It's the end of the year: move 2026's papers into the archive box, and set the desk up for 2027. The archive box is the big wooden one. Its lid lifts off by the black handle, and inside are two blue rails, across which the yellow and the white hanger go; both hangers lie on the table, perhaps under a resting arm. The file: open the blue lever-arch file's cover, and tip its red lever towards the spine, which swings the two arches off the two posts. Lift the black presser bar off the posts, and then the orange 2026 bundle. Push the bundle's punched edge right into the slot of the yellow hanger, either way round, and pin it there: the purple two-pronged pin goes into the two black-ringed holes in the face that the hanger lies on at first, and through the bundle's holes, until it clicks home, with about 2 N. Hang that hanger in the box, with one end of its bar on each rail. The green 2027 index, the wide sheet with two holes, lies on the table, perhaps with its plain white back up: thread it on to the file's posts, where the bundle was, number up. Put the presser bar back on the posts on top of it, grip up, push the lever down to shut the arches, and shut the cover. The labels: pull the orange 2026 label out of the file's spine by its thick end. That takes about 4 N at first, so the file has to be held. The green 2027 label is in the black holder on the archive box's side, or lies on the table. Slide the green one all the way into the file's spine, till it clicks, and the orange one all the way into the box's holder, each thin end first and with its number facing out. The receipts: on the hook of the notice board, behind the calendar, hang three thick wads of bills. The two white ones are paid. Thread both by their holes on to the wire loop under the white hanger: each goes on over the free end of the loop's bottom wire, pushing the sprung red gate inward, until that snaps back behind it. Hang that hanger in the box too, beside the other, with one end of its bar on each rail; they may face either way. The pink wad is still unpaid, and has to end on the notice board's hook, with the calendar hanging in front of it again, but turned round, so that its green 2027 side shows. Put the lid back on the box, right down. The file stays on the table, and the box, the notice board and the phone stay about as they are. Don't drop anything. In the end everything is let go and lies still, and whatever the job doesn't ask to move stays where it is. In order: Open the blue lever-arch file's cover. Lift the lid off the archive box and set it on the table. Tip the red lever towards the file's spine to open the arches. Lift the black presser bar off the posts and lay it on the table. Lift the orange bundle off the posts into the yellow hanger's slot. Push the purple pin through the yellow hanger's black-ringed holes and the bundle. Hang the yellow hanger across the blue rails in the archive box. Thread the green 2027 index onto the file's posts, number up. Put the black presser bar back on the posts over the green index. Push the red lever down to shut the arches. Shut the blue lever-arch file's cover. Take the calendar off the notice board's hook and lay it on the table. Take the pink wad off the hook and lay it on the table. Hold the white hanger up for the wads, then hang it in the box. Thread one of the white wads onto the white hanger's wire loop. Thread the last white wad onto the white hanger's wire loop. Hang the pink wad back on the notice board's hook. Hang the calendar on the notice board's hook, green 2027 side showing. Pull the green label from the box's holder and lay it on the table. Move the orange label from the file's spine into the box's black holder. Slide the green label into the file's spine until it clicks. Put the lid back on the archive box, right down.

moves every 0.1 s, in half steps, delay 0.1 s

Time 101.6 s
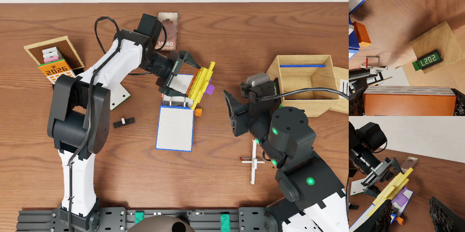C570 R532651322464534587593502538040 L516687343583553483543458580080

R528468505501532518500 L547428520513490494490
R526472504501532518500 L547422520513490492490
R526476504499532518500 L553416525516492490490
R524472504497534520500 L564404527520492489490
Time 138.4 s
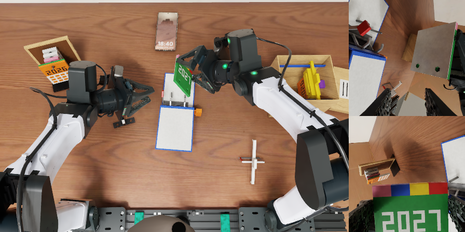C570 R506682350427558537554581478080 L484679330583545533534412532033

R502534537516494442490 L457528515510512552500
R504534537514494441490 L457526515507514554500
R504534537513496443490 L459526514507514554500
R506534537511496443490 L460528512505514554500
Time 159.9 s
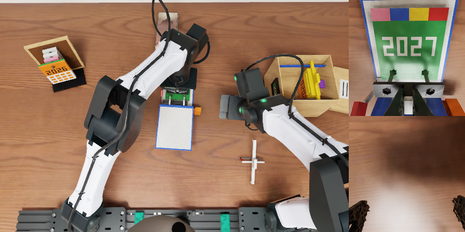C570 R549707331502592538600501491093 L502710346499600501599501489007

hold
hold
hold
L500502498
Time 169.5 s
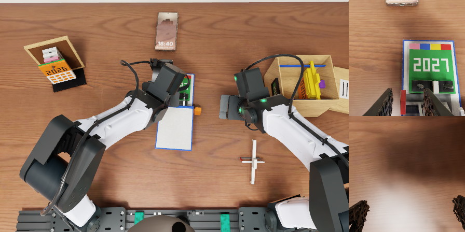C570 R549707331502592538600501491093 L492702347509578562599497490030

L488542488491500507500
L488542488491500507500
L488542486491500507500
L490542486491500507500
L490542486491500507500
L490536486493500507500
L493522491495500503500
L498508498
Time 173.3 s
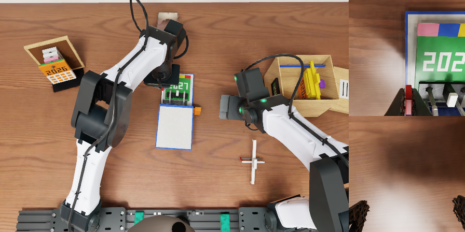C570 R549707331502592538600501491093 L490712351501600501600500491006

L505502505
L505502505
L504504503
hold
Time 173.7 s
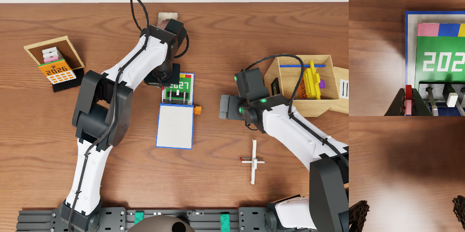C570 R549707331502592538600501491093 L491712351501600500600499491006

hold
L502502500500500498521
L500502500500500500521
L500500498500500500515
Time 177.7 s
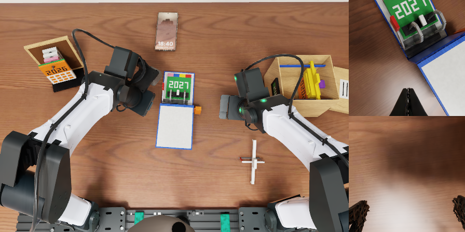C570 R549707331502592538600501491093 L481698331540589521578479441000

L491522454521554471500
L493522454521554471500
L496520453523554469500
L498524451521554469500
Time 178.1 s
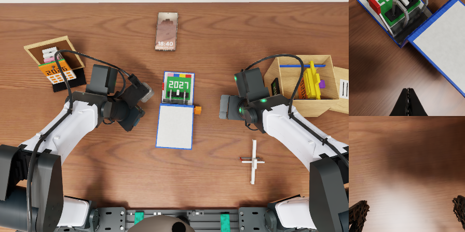C570 R549707331502592538600501491093 L476703324554582519561477424000

L498528449520554467500
L500526449522554465500
L503526448522552465500
L507524446524552463500
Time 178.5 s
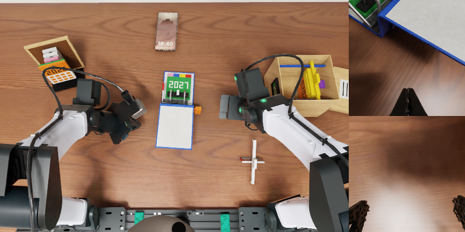C570 R549707331502592538600501491093 L473708315568573512540477411000

L508520449527552462500
L512520449527550462500
L517518456528546464500
L517512468525536470500
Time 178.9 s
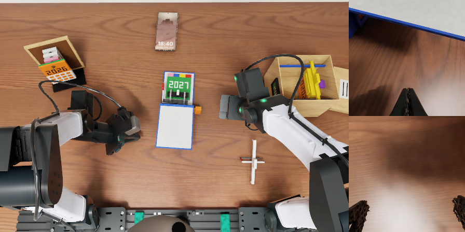C570 R549707331502592538600501491093 L473712307579562501515482403000

L521510481523528473500
L522510487518522477500
L524510490513518480500
L526510492511516482500
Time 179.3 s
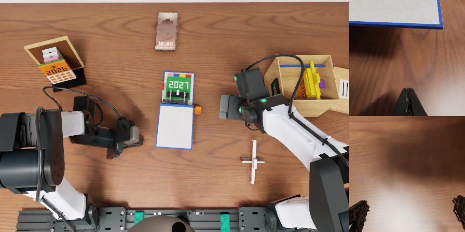C570 R549707331502592538600501491093 L475714304584555495500491400000

L526510492509514483500
L526510490507514483500
L524508490505512485500
L520506491504510487500
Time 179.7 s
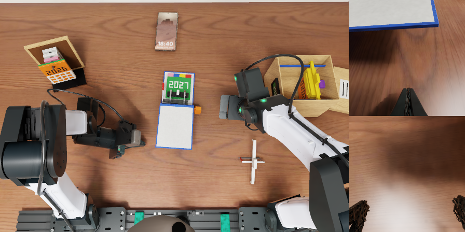C570 R549707331502592538600501491093 L477715303586551493494497400000

L519506493502508488500
L515506492500506490500
L513504492498504489500
L513504492497504491500
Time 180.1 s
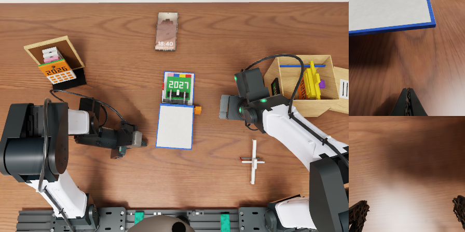C570 R549707331502592538600501491093 L478716303586550493492500400000

L511504492497504491500
L511504492495504491500
L509502493497502493500
L506500499
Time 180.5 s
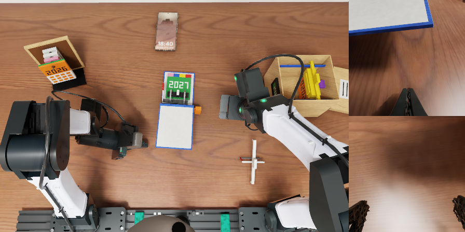C570 R549707331502592538600501491093 L479716303587548491490499400000

L504498501
hold
hold
hold
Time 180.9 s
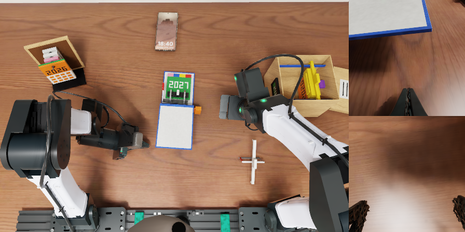C570 R549707331502592538600501491093 L479716302588547491490499401000

hold
L512498504
L523492508502498500500
L534492504
L536490500494494499500
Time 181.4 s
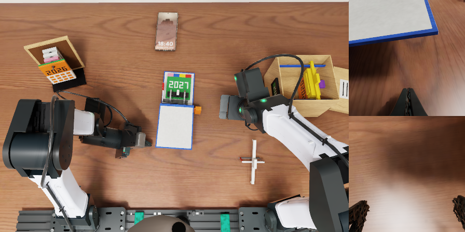C570 R549707331502592538600501491093 L482716303588547491488503401000

L538492502493492503500
L536496500491490507500
L539496498489490506500
L539498498489490506500
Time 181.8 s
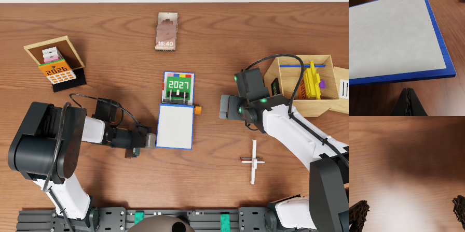C570 R549707331502592538600501491093 L489716303588546492488507401000

L525460508490490509500
L511424520494488511500
L503392533506492513500
L505378545516496513500
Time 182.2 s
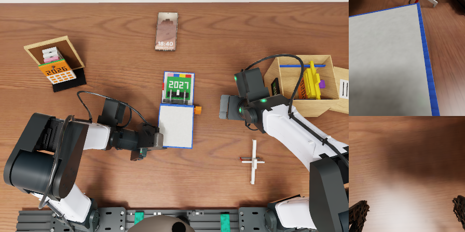C570 R549707331502592538600501491093 L493710301587549490490498401000

L503378557520496511500
L501380567522496512500
L498398585518496515500
L494410598516494515500
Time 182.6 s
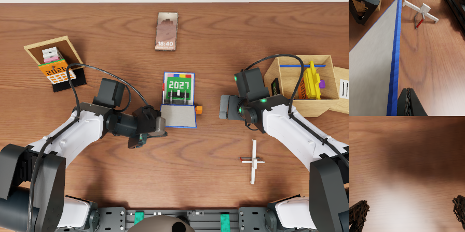C570 R549707331502592538600501491093 L494693306583554490491497400000

L495428605516494515500
L493446602512496514500
L490462587510496512500
L489470591512496512500
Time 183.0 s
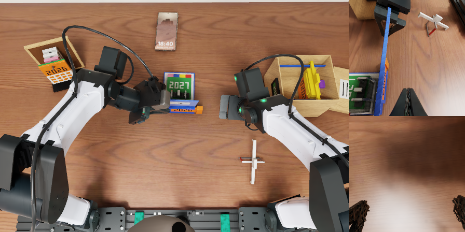C570 R549707331502592538600501491093 L495682319580559491490498400000

L488474595512496514500
L489478589512494512500
L487490593512494514500
L486496595510494516500
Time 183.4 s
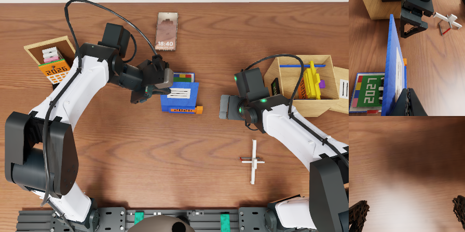C570 R549707331502592538600501491093 L496679331578562492490499400000

L485502591510496516500
L483512588512496516500
L483520590512496516500
L482522582510494516500
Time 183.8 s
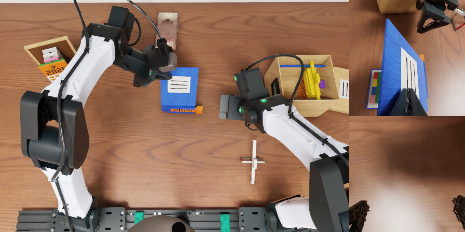C570 R549707331502592538600501491093 L497681343575566492490500401000

L489534577508496515500
L496544572507498517500
L498542562508500515500
L492554547505500517500
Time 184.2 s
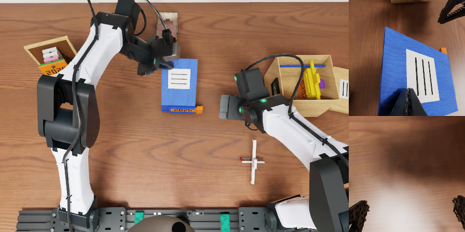C570 R549707331502592538600501491093 L498688354571570493490500400000

L489562543506498515500
L490564537506498515500
L494568536504498513500
L499564532504500511500
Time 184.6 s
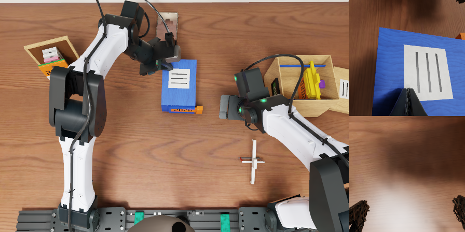C570 R549707331502592538600501491093 L498699359567574492491498400000

L499542528507500507500
L498518522507500507500
L495506517507500507500
L495506515505500507500
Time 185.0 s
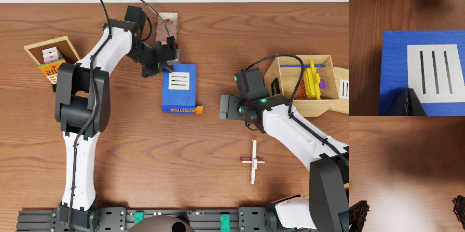C570 R549707331502592538600501491093 L498706361567574492490498400000

L494506513505500507500
L479462515505498507500
L463418516505498507500
L468422519508498503500
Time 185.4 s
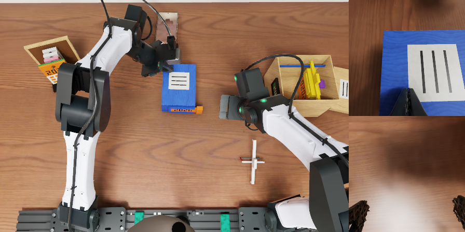C570 R549707331502592538600501491093 L498704360565575490490496401000

L477442527514498500500
L478464521512496502500
L481468517510496502500
L481468517510496502500
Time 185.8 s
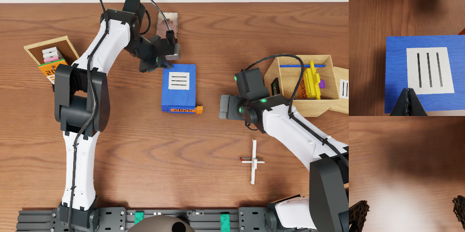C570 R549707331502592538600501491093 L497700361565576490489496401000

L481468515510496502500
L484470514508498501500
L490472511508498499500
L497476508508500499500
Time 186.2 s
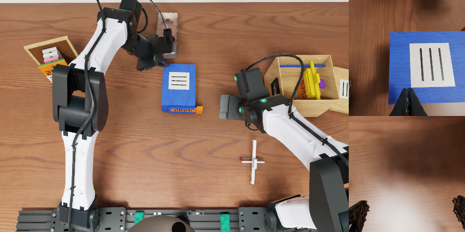C570 R549707331502592538600501491093 L495698362564576492490498400000

L500486502
hold
L500506498
L500506498
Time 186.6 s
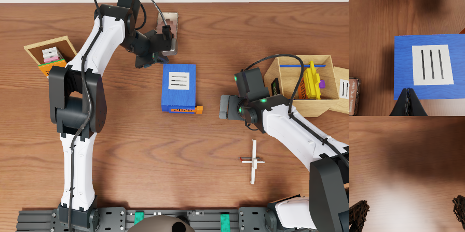C570 R549707331502592538600501491093 L495695363564576494490501400000

L500506498
L500506498
L502506498
L500506498
L500506498
L500504498
L500504498
L500504498
L500504498
L500504498
L500504498
L500504498
L491502490496490497540
L481500483493482495540
L460480475495468491540
L446452481504458487540
L437444479507452485540
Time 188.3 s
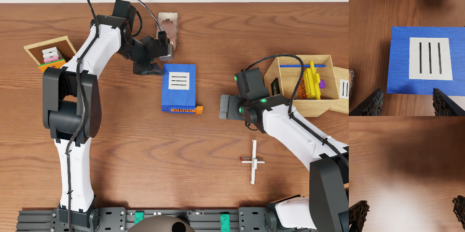C570 R549707331502592538600501491093 L491697361565576501499503400058

L437452479504448487525
L437472475500448486510
L435486475498448486500
L433492475498446486500
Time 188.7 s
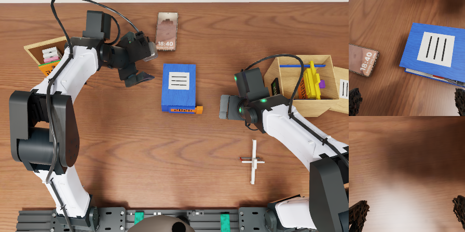C570 R549707331502592538600501491093 L480690359567569526523514404092

L431492476498446486500
L433492477498446486500
L432494481499446484500
L430496480501446484500
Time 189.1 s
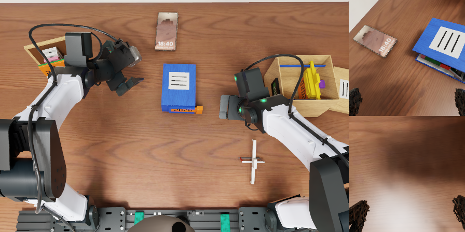C570 R549707331502592538600501491093 L470687356563561548548518414092

L430500480501446482500
L430502480501446482500
L428502480501446482500
L428504482501446482500
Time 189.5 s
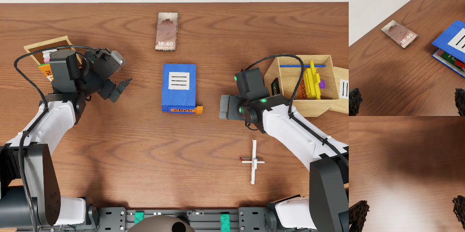C570 R549707331502592538600501491093 L460685354553552567569520430092

L426504482503446482500
L424506483503444480500
L424508481503444480500
L422508483503444480500
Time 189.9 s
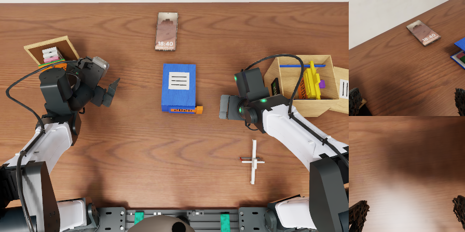C570 R549707331502592538600501491093 L449684351538543582585519451092

L422508481505444481500
L420508483505444481500
L418510480505442481500
L416520480505442481500
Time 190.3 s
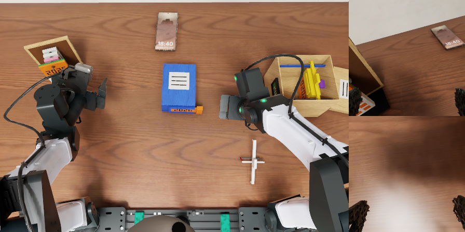C570 R549707331502592538600501491093 L439684349520535592596514474092

L414528478503442480500
L415536476503442480500
L415542476503442480500
L415554472503442482500
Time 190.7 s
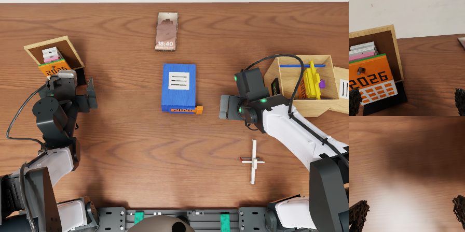C570 R549707331502592538600501491093 L428684346498526596600508500092

L417560472502444486500
L435556475498456489500
L455530493497470491500
L468500509503482494500
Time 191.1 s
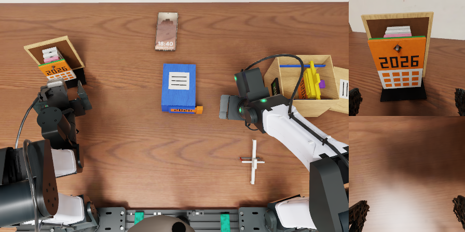C570 R549707331502592538600501491093 L419689344479523595598503521092

L479492515505490495500
L487494520505494497500
L488500524503496496500
L487506528501498496500
